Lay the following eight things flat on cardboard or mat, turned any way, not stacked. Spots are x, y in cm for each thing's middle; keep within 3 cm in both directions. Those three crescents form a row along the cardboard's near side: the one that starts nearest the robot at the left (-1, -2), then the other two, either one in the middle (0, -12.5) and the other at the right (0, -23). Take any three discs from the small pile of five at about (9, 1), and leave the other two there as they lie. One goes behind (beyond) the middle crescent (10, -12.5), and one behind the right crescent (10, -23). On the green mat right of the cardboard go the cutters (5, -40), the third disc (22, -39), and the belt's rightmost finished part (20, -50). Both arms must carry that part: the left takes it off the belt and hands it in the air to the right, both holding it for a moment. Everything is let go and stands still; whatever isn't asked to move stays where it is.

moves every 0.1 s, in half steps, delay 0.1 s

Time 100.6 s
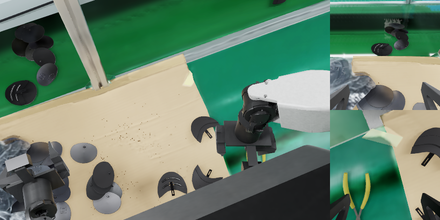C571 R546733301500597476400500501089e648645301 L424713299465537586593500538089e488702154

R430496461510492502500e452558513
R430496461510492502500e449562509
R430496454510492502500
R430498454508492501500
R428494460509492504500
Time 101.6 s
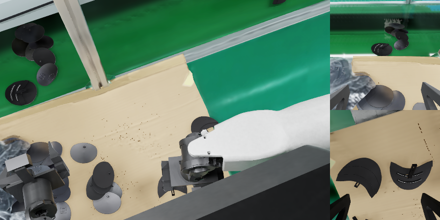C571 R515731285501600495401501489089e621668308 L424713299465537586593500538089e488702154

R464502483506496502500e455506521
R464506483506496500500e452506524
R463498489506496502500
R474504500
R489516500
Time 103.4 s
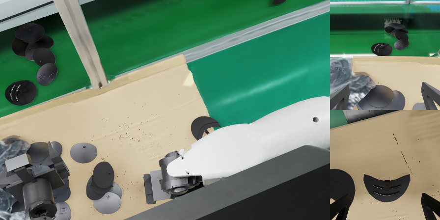C571 R506737281500600499401500487089e610674310 L424713299465537586593500538089e488702154

R500528494
R500522494
R499520497
R498522499
R500516500e505514483
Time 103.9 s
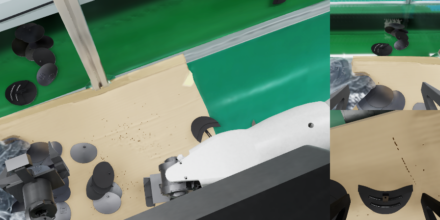C571 R506743280500600500401500487089e609675308 L424713299465537586593500538089e488702154

R501514498e505514483
R502516494
R501518496
R500516500
R500510500
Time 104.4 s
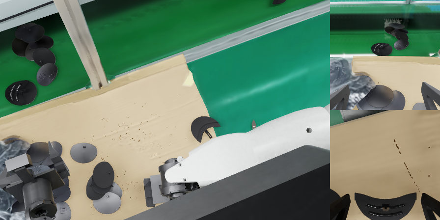C571 R506747280500600500401500487089e610678306 L424713299465537586593500538089e488702154

R501506498500498500460
R501504498500498500460
R499504497499500502460e506506491
R497502497501500503460e506506491
R498504495499500502460
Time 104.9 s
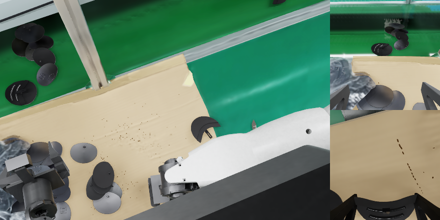C571 R506748280501600501401501486071e610678305 L424713299465537586593500538089e488702154

R497504497499500504460
R497504497
R496502499
R496502499
R496504499
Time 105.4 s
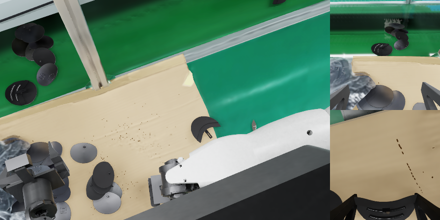C571 R506748280501600501401501487071e610678305 L424713299465537586593500538089e488702154

R496504499
R496504499
R496502499
R496502499
R498480499
R498458499
R492440493500496500490
R486434492503494499490
R468452478502488501490
R454470460499482502490
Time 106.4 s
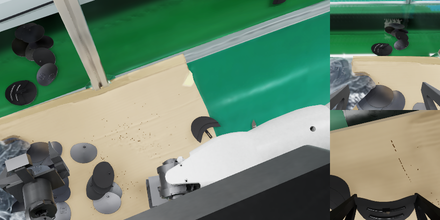C571 R505738278500600501401500483071e608677307 L424713299465537586593500538089e488702154

R446484452499480502490
R449492451500480500490e426514513
R448494453500480500490e424512512
R443488460502480501490
R443492460500480500490
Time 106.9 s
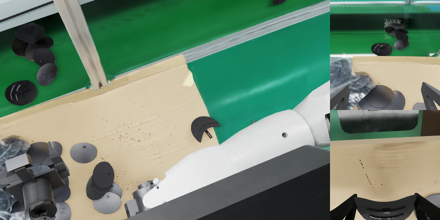C571 R493735266499600500406499467071e593681309 L424713299465537586593500538089e488702154

R448500457500480500490
R471502471501486498490
R483516482501492498490
R487526490500494500490
R489534496
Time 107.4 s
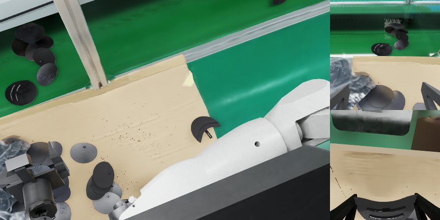C571 R483736259498600499410498456071e580685308 L424713299465537586593500538089e488702154

R494524493
R496518494
R498516499
R502516501
R504516501e510516480
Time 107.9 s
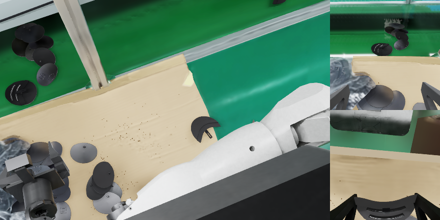C571 R482742258498600499411498455071e580686307 L424713299465537586593500538089e488702154

R502516501e512518477
R506518496
R507516499
R503506503503498499519
R502502505503498499519
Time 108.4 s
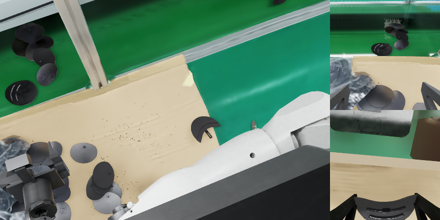C571 R482746257499600499411498455071e581689303 L424713299465537586593500538089e488702154

R503500503501500498517e503504493
R503500503
hold
R503500503
R500500504
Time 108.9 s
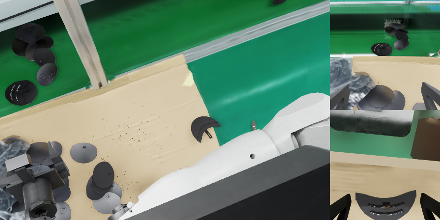C571 R482746257499600499411499455087e581689303 L424713299465537586593500538089e488702154

R501500503
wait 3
R500478500
R498456499
R502440505
R507436514499498502500
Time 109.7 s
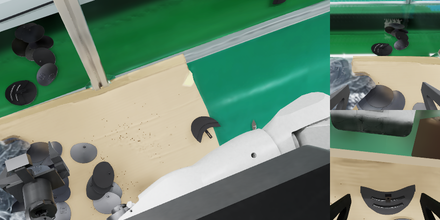C571 R482742257500600500411500454087e581688304 L424713299465537586593500538089e488702154

R521454534
R537478554502496501500
R547494564501496498500e555454540
R547496564501496498500e558452538
R545494566
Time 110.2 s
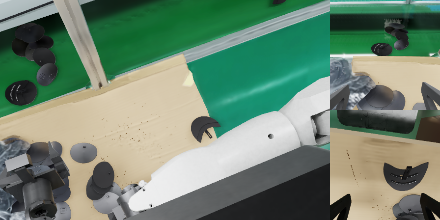C571 R488734267499600499413499451087e589682310 L424713299465537586593500538089e488702154

R546494562501496498500
R548496558499496497500
R544494561500496500500
R543494565
R546494562500496500500
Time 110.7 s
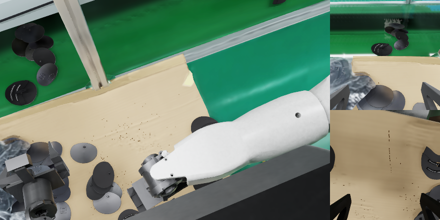C571 R499733281499600500415499447087e602672315 L424713299465537586593500538089e488702154

R547494560
R546494562501496498500
R546494562
R544494561500498500500
R544494561500496500500
